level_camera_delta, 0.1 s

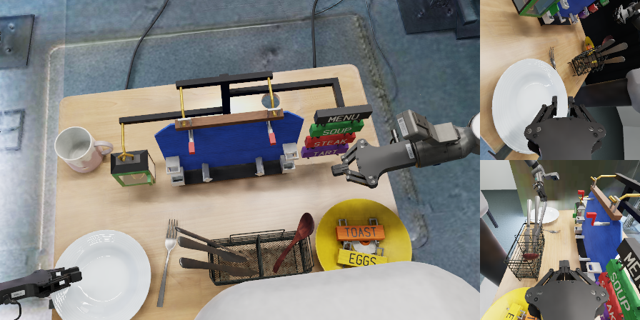R 177 695 247, -94 32 -14, -15 -1 99, 0. L -321 798 70, 85 44 30, 53 -77 -36, 20. Camera 912, 0 93 36, 100 0 0

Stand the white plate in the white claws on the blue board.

R500500500500500500500 L478510485487485499501
